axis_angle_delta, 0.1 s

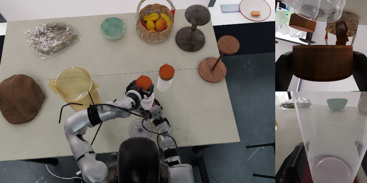R 345 -37 56, 88 48 -1, 48 -88 -1, 63. L 363 -29 228, 77 -46 -45, 39 89 -24, 68. Camera -3 -5 1077, 36 1 -93, -2 -100 -1

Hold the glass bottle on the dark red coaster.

right rotation: -0.45 0.02 0.89 0.1; gripper: 2.3
left position: 2.3 1.7 0.8; rotation: -0.83 0.35 0.43 20.0; gripper: 2.8
